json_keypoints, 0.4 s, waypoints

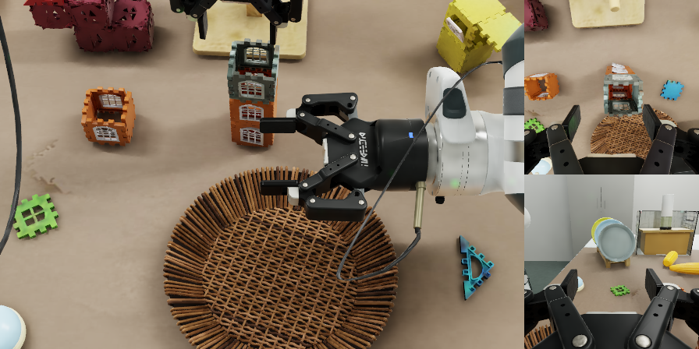R 413 16 186, -5 100 0, 100 5 0, 72. L 572 51 190, 0 -1 -100, -8 -100 0, 76. Camera -7 2 867, 50 2 -86, 4 -100 0
{"right": {"points": [418.9, -103.9, 186.4, 367.5, 13.9, 186.1, 459.4, 18.1, 186.4]}, "left": {"points": [571.6, 51.7, 309.9, 568.3, 3.2, 190.2, 576.0, 98.9, 189.7]}}

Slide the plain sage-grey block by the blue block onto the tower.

{"right": {"points": [419.0, -103.9, 186.4, 367.2, 13.8, 186.2, 459.6, 18.1, 186.4]}, "left": {"points": [570.1, 35.4, 310.6, 566.2, -15.1, 190.8, 574.7, 84.7, 190.3]}}
